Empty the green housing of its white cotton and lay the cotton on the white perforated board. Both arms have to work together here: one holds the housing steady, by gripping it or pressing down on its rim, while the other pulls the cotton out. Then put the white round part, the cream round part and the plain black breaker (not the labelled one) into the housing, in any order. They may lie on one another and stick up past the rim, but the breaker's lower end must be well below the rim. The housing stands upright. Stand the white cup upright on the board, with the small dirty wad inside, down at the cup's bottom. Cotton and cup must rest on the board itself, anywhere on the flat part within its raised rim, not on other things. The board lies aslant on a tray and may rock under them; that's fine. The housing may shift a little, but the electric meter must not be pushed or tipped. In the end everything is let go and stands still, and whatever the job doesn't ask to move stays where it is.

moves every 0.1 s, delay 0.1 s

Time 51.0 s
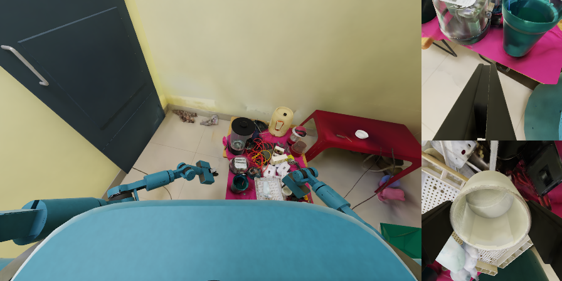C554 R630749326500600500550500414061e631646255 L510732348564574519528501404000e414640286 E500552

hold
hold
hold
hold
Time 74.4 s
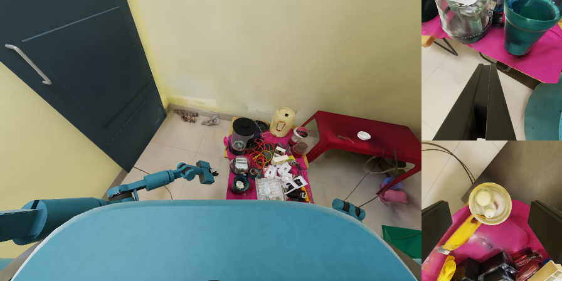C554 R670759279501600499412500453072e624652227 L511732348564574519527501404000e414640286 E500552

R500502500
R500503500
R500503500
R500502500
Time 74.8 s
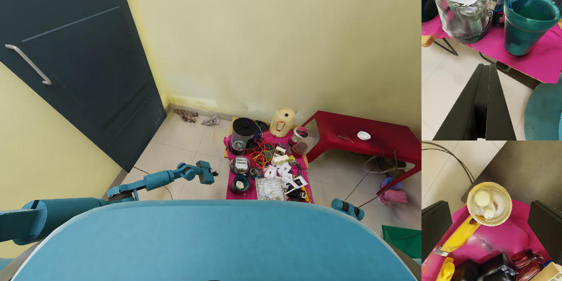C554 R670760279501600499412500453072e624652228 L511732348564574519527501404000e414640286 E500552

R500502500
R500503500
hold
hold
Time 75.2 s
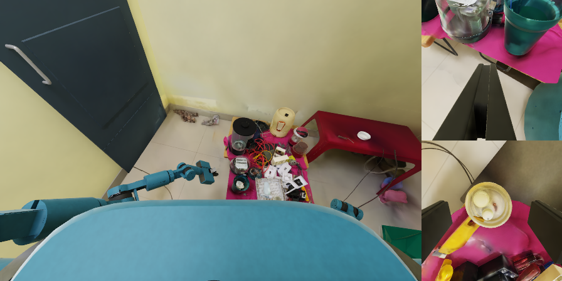C554 R669761279500600499412500453072e624652229 L511732348564574519527501404000e414640286 E500552

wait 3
R500506502
R500511504
R500509504
R500509501
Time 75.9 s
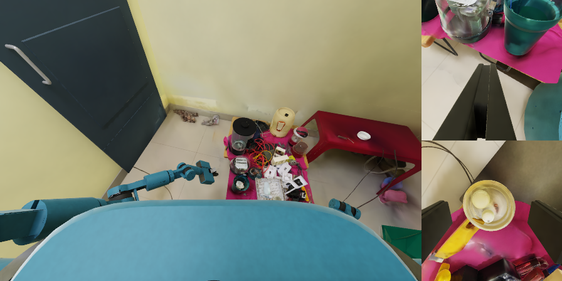C554 R669764280500600499412500453072e624652231 L511732348564574519527501404000e414640286 E500552

R500511500
R500512500
R501513500
R500507500500501500494
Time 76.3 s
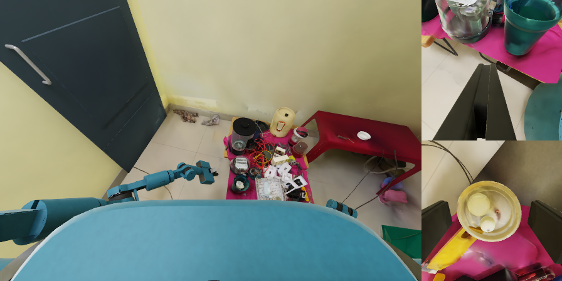C554 R669769280500600499412500453072e625652234 L511732348564574519527501404000e414640286 E500552

R500501500500501500494
R500500501500500500489
R501500500500500500489
R500500500500500500489
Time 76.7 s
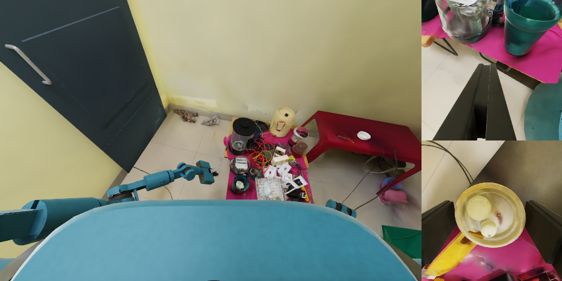C554 R670769280501600499412500453059e625652235 L511732348564574519527501404000e414640286 E500552

R500500500500500500489
R500500500500500500489
R500500500500500500489
R500500500500500500489
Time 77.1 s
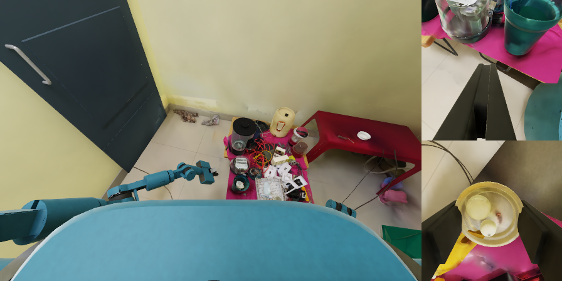C554 R670769280501600499412500453045e625652235 L511732348564574519527501404000e414640286 E500552

R500500500500500500489
R500501500500500500494
R500501500500500500494
R500494500500500500494
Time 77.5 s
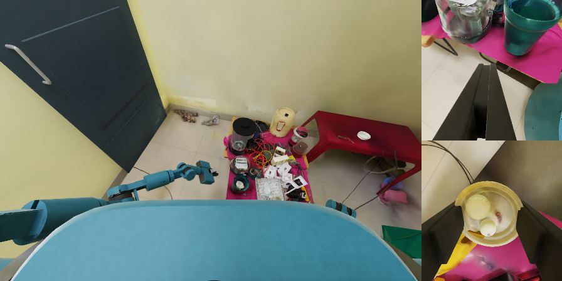C554 R670769280501600499412500453045e625652234 L511732348564574519527501404000e414640286 E500552

R500488500500500500504
R500489501
R500489500
R500487500
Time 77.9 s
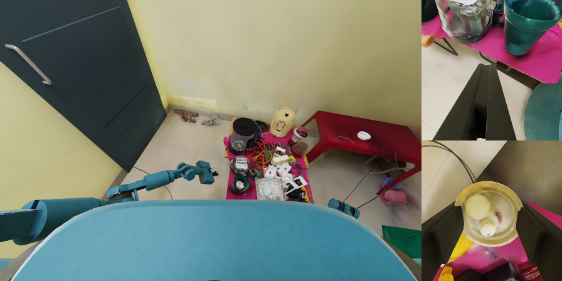C554 R671764281501600500411501453045e625652232 L511732348564574519527501404000e414640286 E500552

R500489500
R500489499
R500488500
R500489500
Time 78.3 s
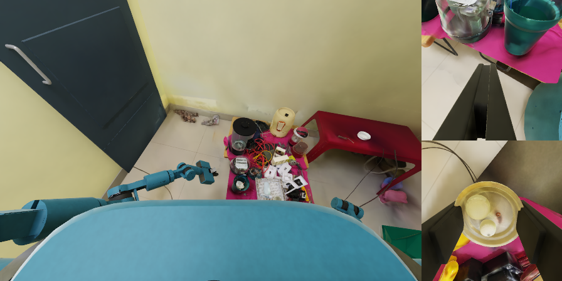C554 R671758281501600500411501453045e624652229 L511732348564574519527501404000e414640286 E500552

R500489500
R500488500
R500489500
R500495500
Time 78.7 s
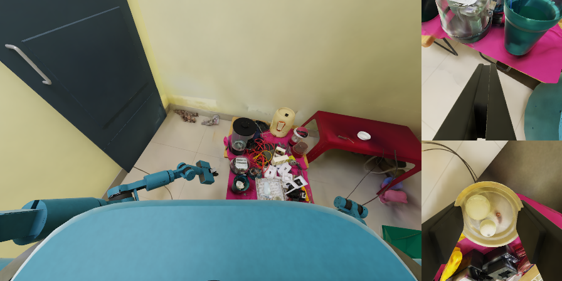C554 R671753281501600500411501453045e624652227 L511732348564574519527501404000e414640286 E500552

hold
hold
hold
R494500506500499501500e500500502
R476496521500498503500e496502509
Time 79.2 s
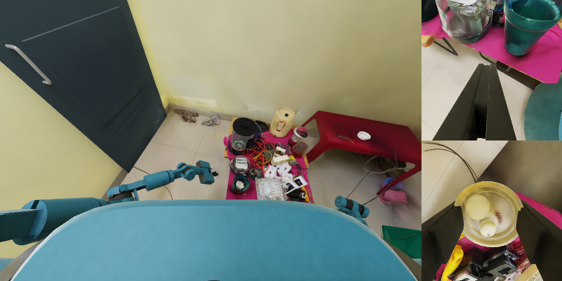C554 R669753281501600499412500453045e623652228 L511732348564574519527501404000e414640286 E500552

R453491540500496504500e490503517
R433486555500494505500e485503524
R417478562500492506500e482503530
R407471563500490505500e479501533
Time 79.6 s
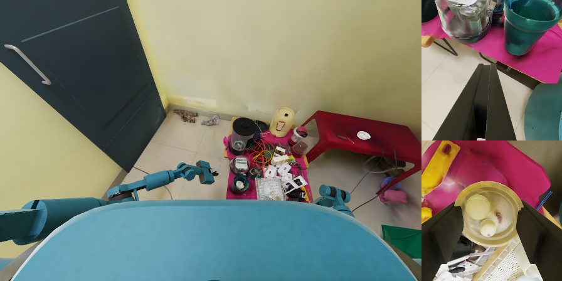C554 R642747302493600498416493447045e618653236 L511732348564574519527501404000e414640286 E500552

R403465558500489504500e477500535
R407462548500490502500e477498534
R416462537500490501500e478497531
R429466527500491500500e481496527
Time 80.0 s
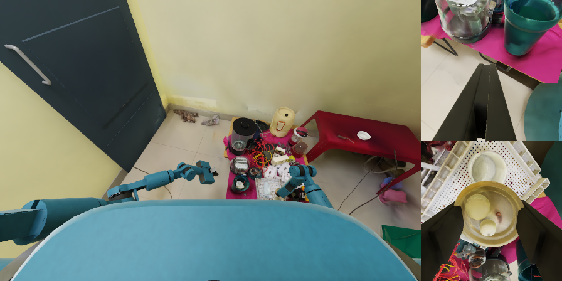C554 R603731322490599495425489435045e609653249 L511732348564574519527501404000e414640286 E500552

R448473518501494499500e485496520
R469484510501495499500e491498511
R489494504e497499505
hold
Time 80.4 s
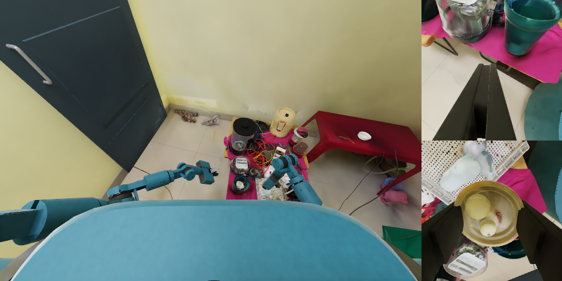C554 R587723327491600496429491430045e604651256 L511732348564574519527501404000e414640286 E500552

hold
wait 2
R490504503e497499504
R466513511500496499500e488496515
R443521518501493498500e477492527
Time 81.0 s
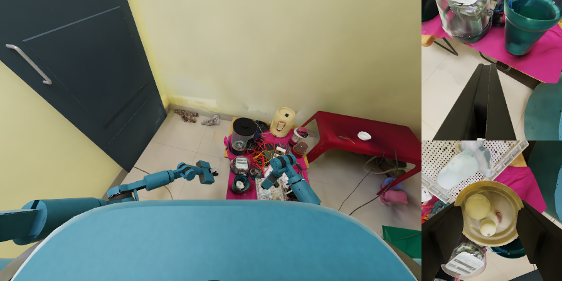C554 R582726329492600495431491429045e601650260 L511732348564574519527501404000e414640286 E500552

R433524522502492496500e470488534
R442522521503492494500e470485534
R459518516503494494500e474486527
R475509512502496496500e482490518
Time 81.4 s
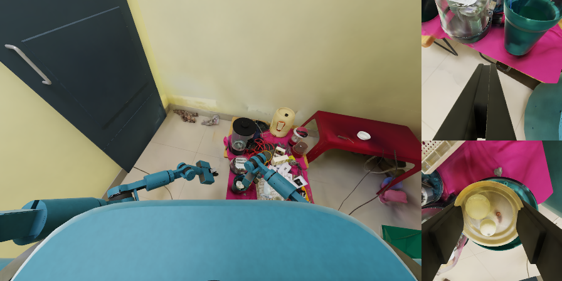C554 R557736338499600499438499421045e591646271 L511732348564574519527501404000e414640286 E500552

R492504505e493496507
R498500502
hold
hold
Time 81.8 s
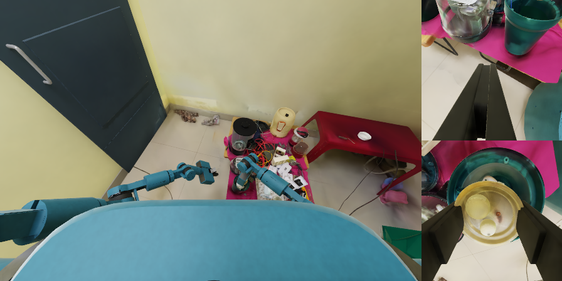C554 R555737339501600499439500421045e588644274 L511732348564574519527501404000e414640286 E500552

hold
R498506499
R496512498
R496511498
R498511498
R500513499
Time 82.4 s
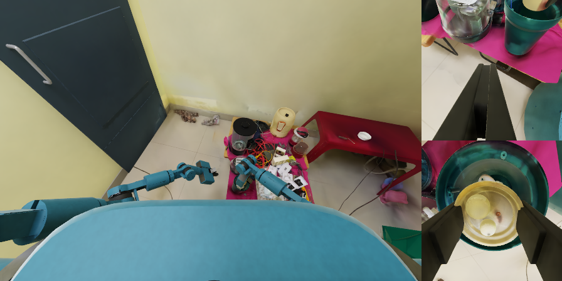C554 R554741338501600499439500421045e586643275 L511732348564574519527501404000e414640286 E500552

R501512500e503497505
R500512500e503497507
R501513500
R501512500
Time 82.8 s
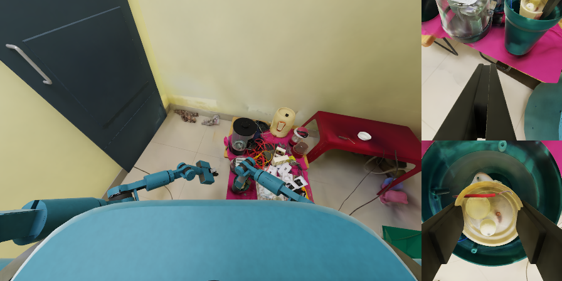C554 R554747338501600499439500421045e585642277 L511732348564574519527501404000e414640286 E500552

R500511500
R500512500
R500511500
R499508500
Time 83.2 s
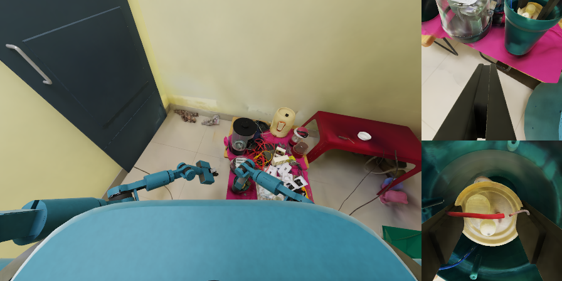C554 R554752338501600499439500421045e582641278 L511732348564574519527501404000e414640286 E500552

R500507500
R500507500
R500504500500500500514
R499501500500500500512e504499502
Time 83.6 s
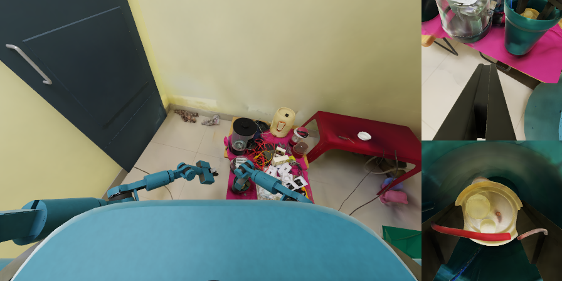C554 R554754338501600499439500421052e580639280 L511732348564574519527501404000e414640286 E500552

Re505500502
R502500501
hold
hold
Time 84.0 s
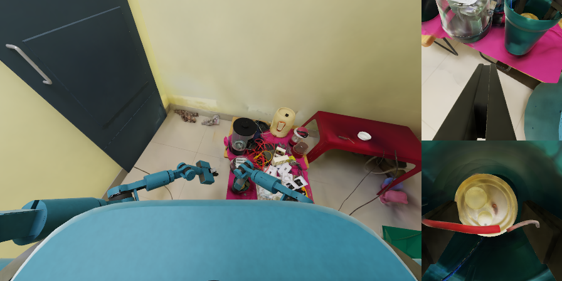C554 R553754338500600499439500420057e581639280 L511732348564574519527501404000e414640286 E500552

R500494500
R500488500
R500488502
R501490499
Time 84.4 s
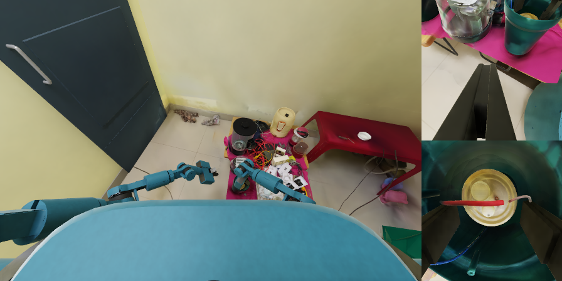C554 R552750339500600500440500420057e584640279 L511732348564574519527501404000e414640286 E500552

R500488500
R500489500
R500489500
R500488500e514501501
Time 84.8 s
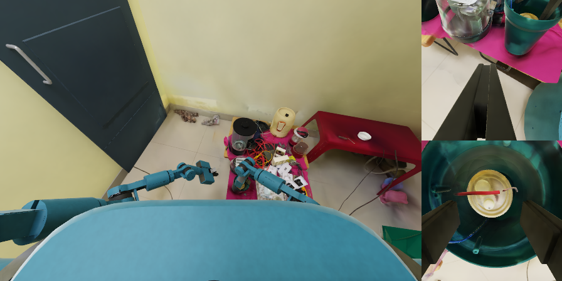C554 R552745339500600500440500420057e588641278 L511732348564574519527501404000e414640286 E500552

R500489500e514500502
R501489500
R501488500
R500489500
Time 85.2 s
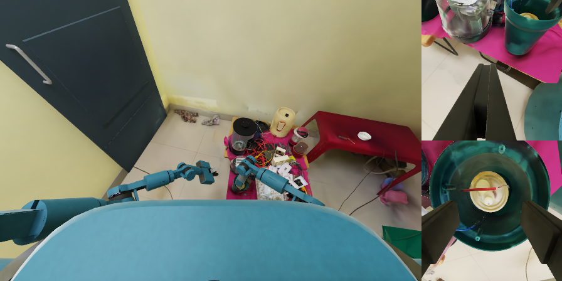C554 R553739339500600500440500420057e592642279 L511732348564574519527501404000e414640286 E500552

R500488500500500500515
R500488500500500500515
R500490500500500500505
R499489499
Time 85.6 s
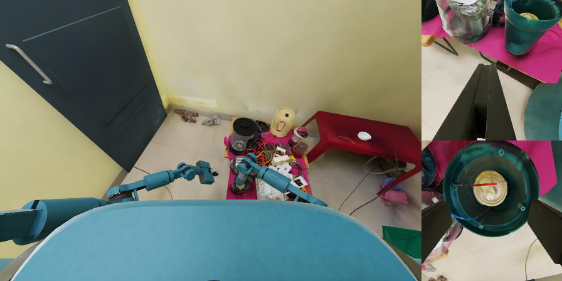C554 R553734339500600500439500420072e594642279 L511732348564574519527501404000e414640286 E500552

R500487499
R500489500
R500495500
Re505499502
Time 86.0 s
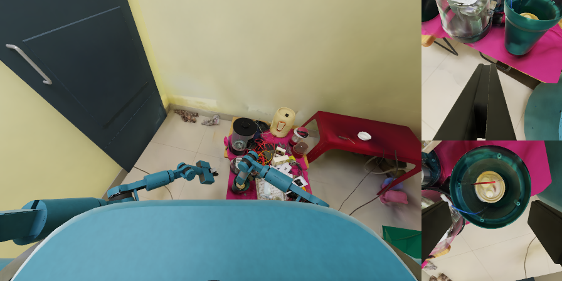C554 R553730339500600500439500420072e595642279 L511732348564574519527501404000e414640286 E500552

Re505499502
hold
hold
hold
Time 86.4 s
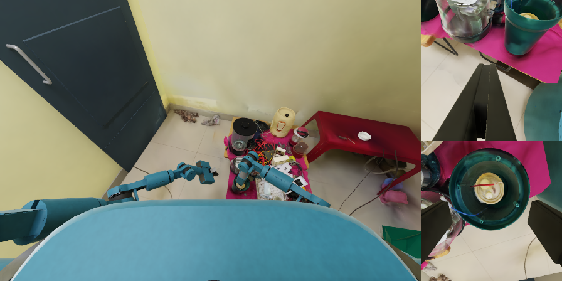C554 R553730338501600499439500421072e598642279 L511732348564574519527501404000e414640286 E500552

R507502501502498498500e504501499
R528507507505495492500e513501498
R555511515509490485500e524501497
R578513519512484479500e535502493
R590512517513479474500e543501490
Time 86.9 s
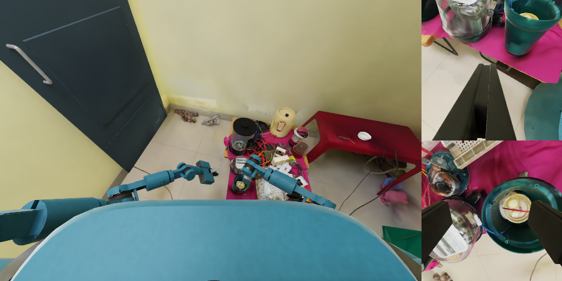C554 R574734345520597514455522414072e606642277 L511732348564574519527501404000e414640286 E500552

R596508514512473471500e549498487
R593505507510468469500e553496484
R585505496507464469500e555493481
R575509482501461470500e556489478
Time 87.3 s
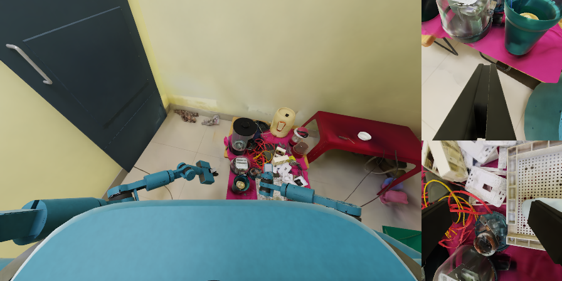C554 R612736349545577546515545412072e627640271 L511732348564574519527501404000e414640286 E500552

R564514466496461472500e553487477
R554518452492462475500e550484476
R547521441490464479500e545483477
R541522435488469483500e539482479
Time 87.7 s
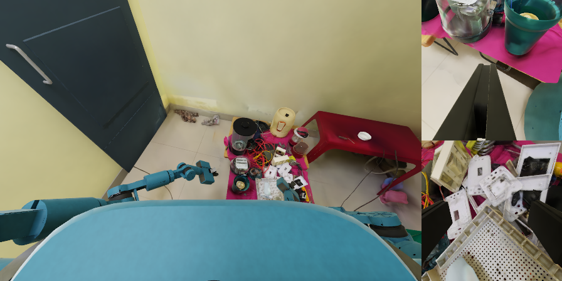C554 R635743331537566566575521437072e648634262 L511732348564574519527501404000e414640286 E500552

R535519437488476486500e530485482
R526514448490482491500e522488486
R517508467493490495500e514492491
R508503487497497498500e505497497
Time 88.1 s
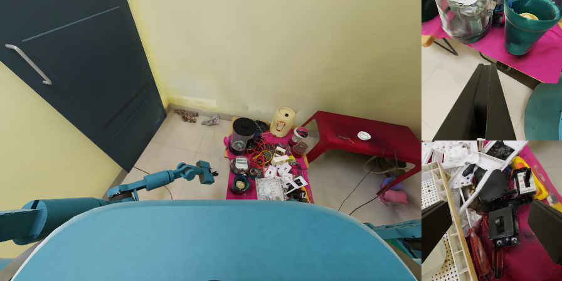C554 R647749309529570565591500459072e658629255 L511732348564574519527501404000e414640286 E500552

R502501497
hold
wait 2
R502506501500500500494
R502512503500500500494
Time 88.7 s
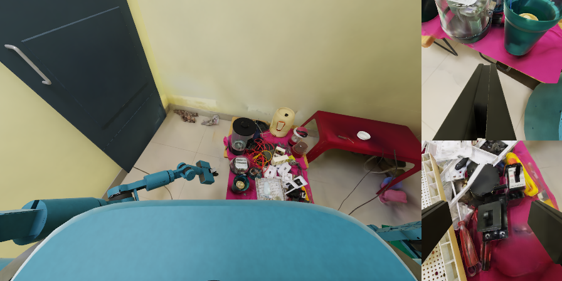C554 R647750309529571565591500459069e659629255 L511732348564574519527501404000e414640286 E500552

R502512503
R502511503
R502512503
R502511503
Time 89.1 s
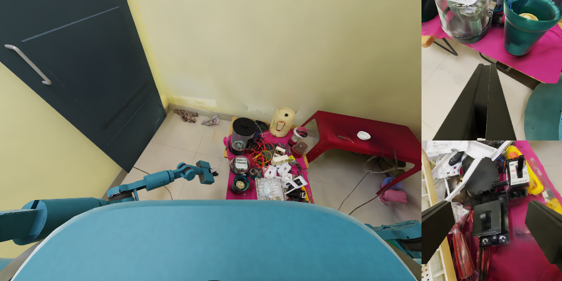C554 R648755311529571565591500459067e655632256 L511732348564574519527501404000e414640286 E500552

R501512502
R500514501
R499514500
R499512500
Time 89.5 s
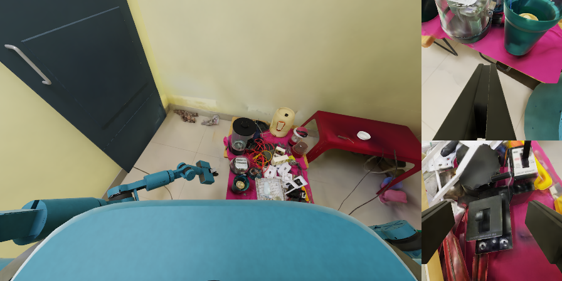C554 R649760311529571565591500459067e650635256 L511732348564574519527501404000e414640286 E500552

R499512500
R499513500
R499508500500500500494
R499502500500500500494
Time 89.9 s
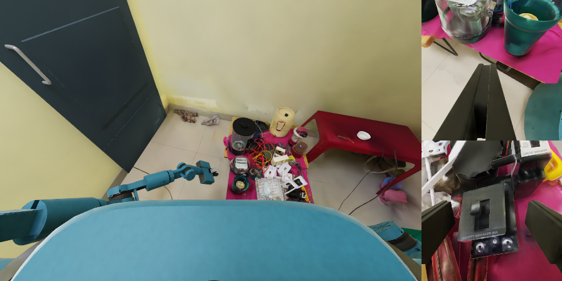C554 R648765311529571565591500459064e646638255 L511732348564574519527501404000e414640286 E500552

R500500500500500500489
R500500500500500500489
R500500500500500500489
R501500500500500500489
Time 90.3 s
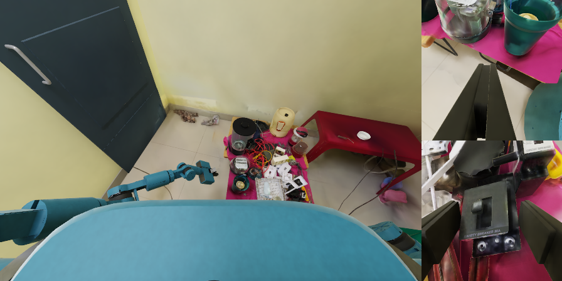C554 R648765311529571565591500459050e645638255 L511732348564574519527501404000e414640286 E500552

R500501500500500500489
R500501499500500500489
R500500500500500500494
R500500500500500500494
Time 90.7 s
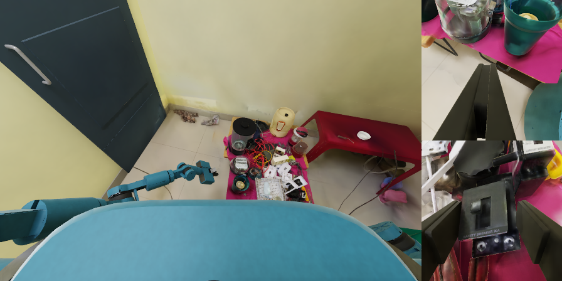C554 R648765311529571565591500460048e646638255 L511732348564574519527501404000e414640286 E500552

R500494500500500500494
R500488500500500500504
R501489499
R501489500
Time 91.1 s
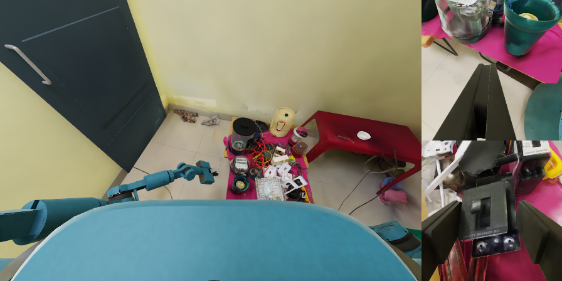C554 R647762310528571564592500460048e649636255 L511732348564574519527501404000e414640286 E500552

R501487500
R502488501
R500488500
R500486500
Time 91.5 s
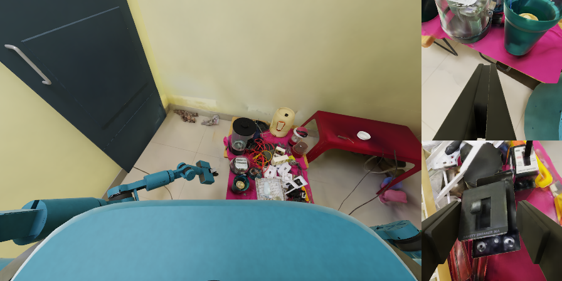C554 R647757310528571564592500460048e654632256 L511732348564574519527501404000e414640286 E500552

R501488500
R501489500
R501487501
R501488501
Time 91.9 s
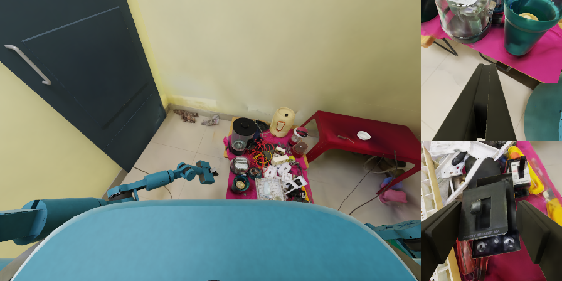C554 R647751310528571564592500460048e658629256 L511732348564574519527501404000e414640286 E500552

R501494500
hold
hold
hold
